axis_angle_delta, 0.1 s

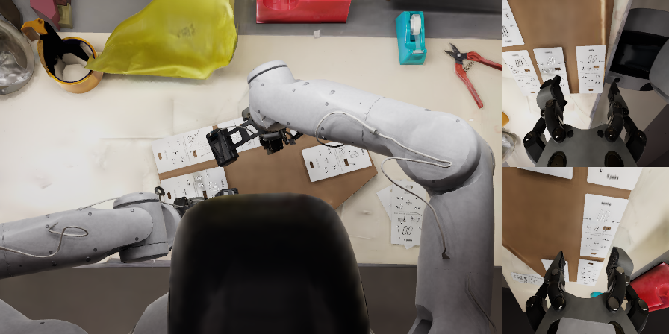R 423 -24 79, -3 8 -100, 92 40 0, 79. L 225 98 108, 8 -31 -95, -98 -21 -2, 80. Camera 118 2 1316, 19 0 -98, 0 -100 0

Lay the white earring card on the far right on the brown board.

right position: -2.8 -6.0 0.2; rotation: 0.00 0.00 1.00 11.5; gripper: 7.9
left position: 2.2 3.4 0.5; rotation: 0.00 0.02 -1.00 1.1; gripper: 8.0
